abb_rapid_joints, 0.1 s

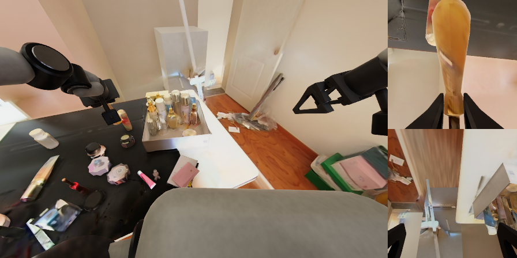R joints -67 114 -40 -143 -75 -59 4, 350 -250 313, 42 19 -89, -41 91 0, 89. L joints -111 76 -109 -103 -44 -11 -46, 465 406 241, 54 42 -73, -61 79 0, 19. Torso joints 582. Base. Camera 62 60 508, 70 1 -71, 2 -100 1
T_ROB_R: MoveAbsJ [-67.1,113.6,-39.8,-143.1,-75.0,-59.3,3.9], vmax, fine, tool0;
T_ROB_R: g_MoveTo 89.2;
T_ROB_L: MoveAbsJ [-110.6,76.3,-109.2,-102.5,-44.3,-10.7,-45.8], vmax, fine, tool0;
T_ROB_L: g_MoveTo 18.9;
Set_torso [582.3];
Set_base [0.0,0.0,0.0];

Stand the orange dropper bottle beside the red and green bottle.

T_ROB_L: MoveAbsJ [-109.1,76.4,-109.0,-99.9,-45.3,-12.1,-43.2], vmax, fine, tool0;
T_ROB_L: g_MoveTo 13.2;
